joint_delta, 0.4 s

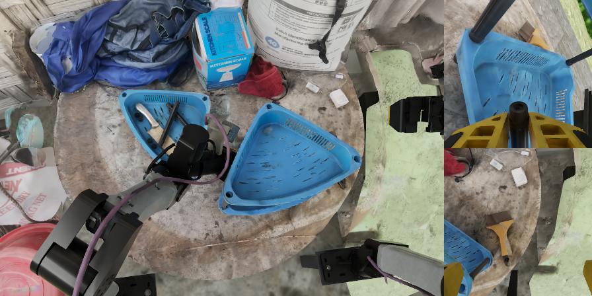R joints -13 77 96 -82 -5 -10, 277 -362 302, 46 -2 -89, -4 -100 0, 94. L joints -38 105 46 26 37 -27, 285 -38 86, 16 -89 -43, -60 -43 68, 15. Camera 65 92 832, 32 -10 -94, -12 -99 7

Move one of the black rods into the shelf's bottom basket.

L500500500500500500515
